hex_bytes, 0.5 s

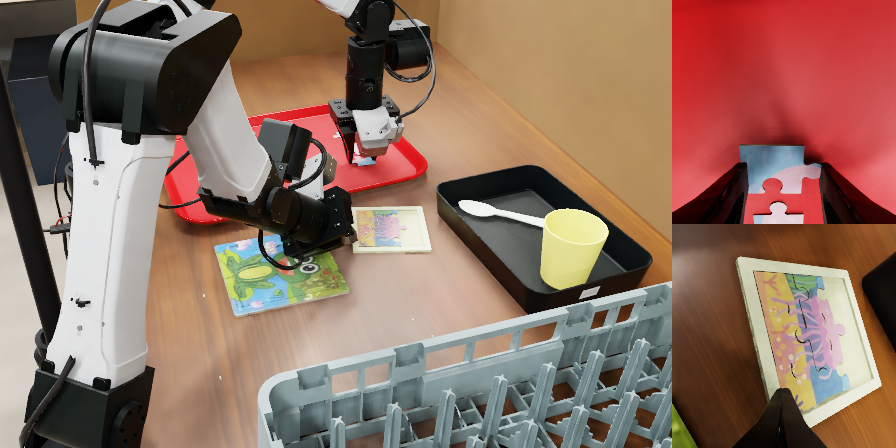R 20 552 753, 59 63 51, 80 -56 -23, 0. L 42 550 980, -1 100 1, -96 -1 -27, 38. Camera 570, 0 58 82, 100 0 0

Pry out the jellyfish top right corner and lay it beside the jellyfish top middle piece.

800800800800800800FFF8048188467D68087FF741
